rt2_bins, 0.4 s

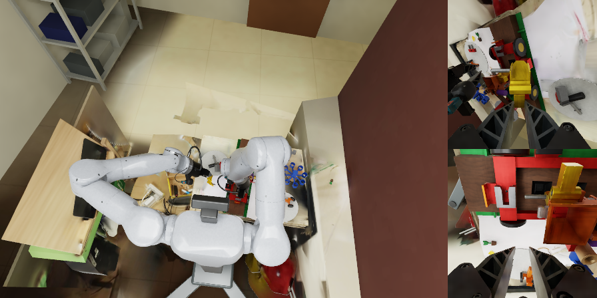R 293 -145 123, -3 -34 -94, 100 -9 0, 16. L 330 47 198, 14 -63 -77, 36 75 -55, 11. Camera -155 -47 1355, 48 3 -88, 10 -99 2

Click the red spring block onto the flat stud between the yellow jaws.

0 133 128 127 128 128 128 207 128 128 128 130 125 120 255
